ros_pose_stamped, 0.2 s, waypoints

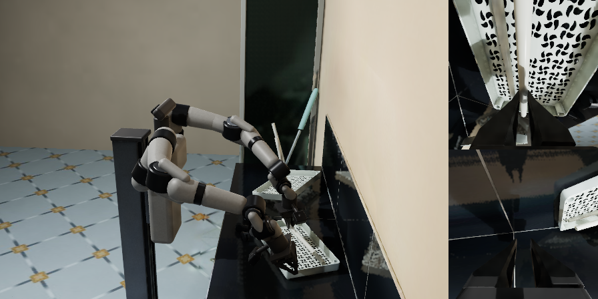R 541 -392 124, 52 8 -85, 1 99 11, 25. L 527 -32 67, 7 10 -99, -91 -41 -10, 14. Base. Camera 498 -1552 925, -14 93 -34, 99 15 0
right_pose: {position: {x: 0.5413, y: -0.3918, z: 0.1243}, orientation: {x: 0.019, y: 0.962, z: 0.049, w: 0.268}}
right_gripper: {position: 0.0250}
left_pose: {position: {x: 0.5273, y: -0.0315, z: 0.0673}, orientation: {x: -0.840, y: 0.539, z: -0.002, w: 0.059}}
left_gripper: {position: 0.0136}
base: {forward: 0.0000, left: 0.0000, turn_left: 0.000}

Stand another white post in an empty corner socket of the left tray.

right_pose: {position: {x: 0.5413, y: -0.3919, z: 0.1242}, orientation: {x: 0.019, y: 0.962, z: 0.049, w: 0.268}}
left_pose: {position: {x: 0.5366, y: -0.0340, z: 0.0745}, orientation: {x: -0.826, y: 0.558, z: -0.077, w: 0.022}}
left_gripper: {position: 0.0000}
base: {forward: 0.0000, left: 0.0000, turn_left: -0.001}
